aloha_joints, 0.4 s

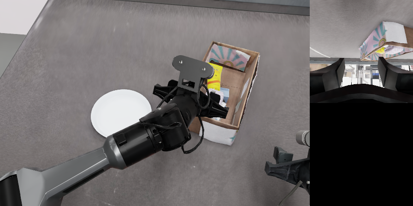R joints -16 50 -42 22 36 -27, 284 -324 188, 79 -1 -61, 0 100 -1, 64. L joints -58 120 -119 42 52 -52, 411 -114 218, 79 -28 -54, 32 95 -2, 65. Camera 11 -50 704, 59 6 -81, 10 -99 0
[-1.007, 2.087, -2.077, 0.738, 0.911, -0.909, 0.75, -0.280, 0.879, -0.727, 0.392, 0.634, -0.476, 0.75]

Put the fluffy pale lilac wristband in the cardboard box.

[-1.016, 2.053, -2.011, 0.752, 0.918, -0.931, 0.76, -0.280, 0.879, -0.727, 0.392, 0.634, -0.476, 0.75]
